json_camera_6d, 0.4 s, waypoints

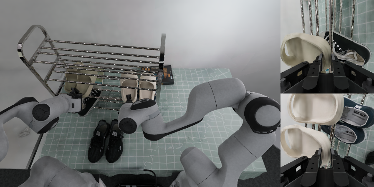R -61 52 944, -4 -22 97, 6 97 22, 16. L -359 19 969, 10 -17 98, -9 98 18, 16. Camera 1091, -1 -55 -83
{"right": {"position": [-0.061, 0.052, 0.944], "rotation": [0.997, -0.069, 0.028, 0.061, 0.973, 0.222], "gripper": 0.016}, "left": {"position": [-0.359, 0.019, 0.969], "rotation": [0.991, 0.107, -0.084, -0.091, 0.979, 0.181], "gripper": 0.016}}

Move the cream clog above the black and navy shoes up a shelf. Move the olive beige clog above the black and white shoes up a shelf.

{"right": {"position": [-0.099, 0.110, 0.831], "rotation": [1.000, -0.023, -0.018, 0.021, 0.995, -0.102], "gripper": 0.000}, "left": {"position": [-0.364, 0.084, 0.851], "rotation": [0.993, 0.084, -0.081, -0.096, 0.983, -0.157], "gripper": 0.000}}
